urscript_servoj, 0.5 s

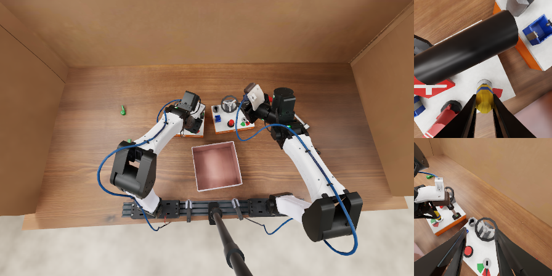R joints 9 79 56 -9 -28 -23, 392 -111 244, 67 57 -47, 69 -72 10, 39. L joints -24 105 71 -39 1 6, 363 87 84, 26 -15 -95, -48 -88 1, 22. Camera 31 33 899, 31 -1 -95, -2 -100 0
servoj([0.1506, 1.3864, 0.9754, -0.1539, -0.4911, -0.4085]) # right
rq_move(150) # right
servoj([-0.4137, 1.8382, 1.2436, -0.6747, 0.0253, 0.0981]) # left
rq_move(197) # left

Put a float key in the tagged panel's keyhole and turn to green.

rq_move(148) # right
servoj([-0.3533, 1.8826, 1.3131, -0.7455, 0.1641, 0.5935]) # left
rq_move(255) # left
